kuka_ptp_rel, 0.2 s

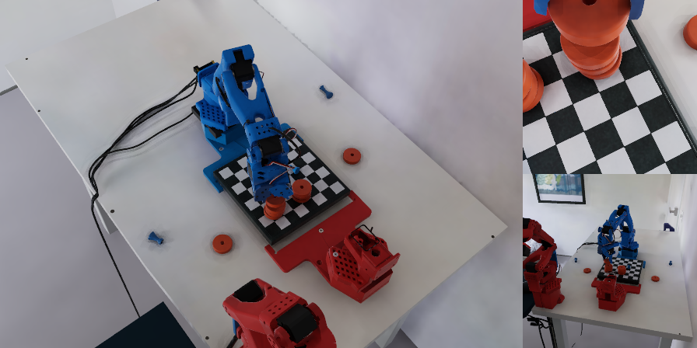R joints 17 22 0 68 83, 223 -61 88, 2 1 -100, -47 -88 -2, 33. Camera 630 -405 931, -45 35 -82, 60 80 1

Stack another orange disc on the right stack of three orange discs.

PTP_REL {A1 -0.06, A2 0.04, A3 -0.08, A4 0.01, A5 -0.04}
GRIP(21.8)
